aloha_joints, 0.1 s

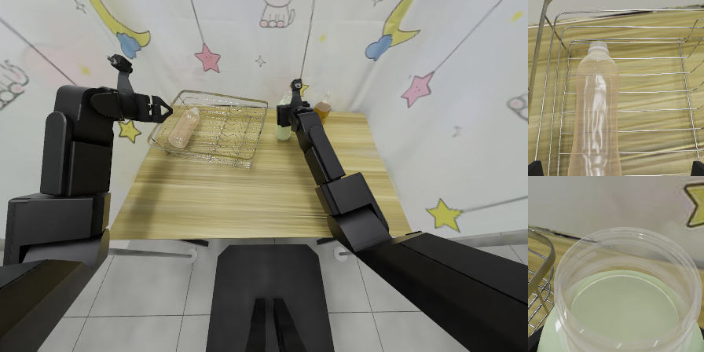R joints -28 0 20 -79 -8 -6 38, 726 -66 138, 90 22 -38, 24 -97 0, 65. L joints 23 -36 0 98 43 -6 -69, 628 351 213, 76 -17 -63, -22 -98 1, 75. Torso joints 80. Base. Camera 217 26 508, 50 0 -87, -1 -100 0
[0.402, -0.634, -0.003, 1.719, 0.743, -0.100, -1.205, 0.75, -0.497, 0.008, 0.344, -1.385, -0.147, -0.107, 0.668, 0.65, 0.080, 0.000, 0.000, 0.000]

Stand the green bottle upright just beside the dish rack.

[0.402, -0.634, -0.003, 1.719, 0.743, -0.100, -1.205, 0.77, -0.497, 0.012, 0.344, -1.374, -0.147, -0.108, 0.668, 0.95, 0.080, 0.000, 0.000, 0.000]
